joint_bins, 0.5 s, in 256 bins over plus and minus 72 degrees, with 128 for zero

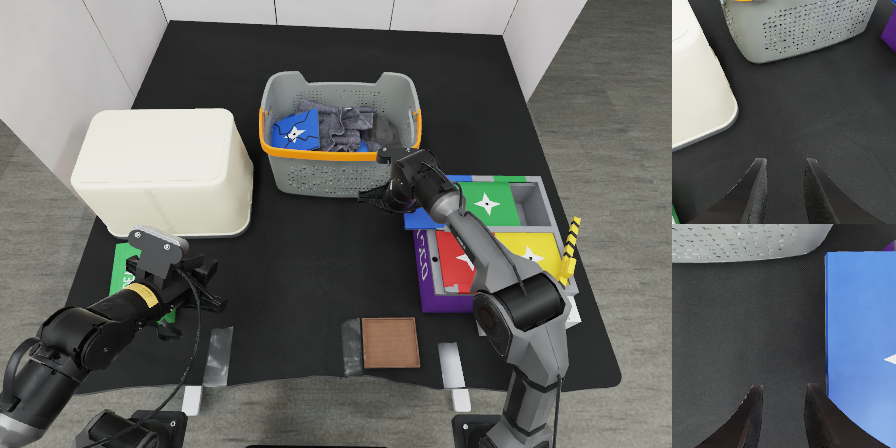R joints 23 117 -102 -10 63 28, 447 -143 149, 31 0 -95, 0 -100 0, 22. L joints -20 50 -41 -6 35 5, 251 194 272, 71 -31 -63, -41 -91 0, 20. Camera -4 -7 857, 50 -2 -87, 1 -100 2

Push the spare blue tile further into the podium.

128 128 127 128 129 128 55 128 128 128 128 128 128 51
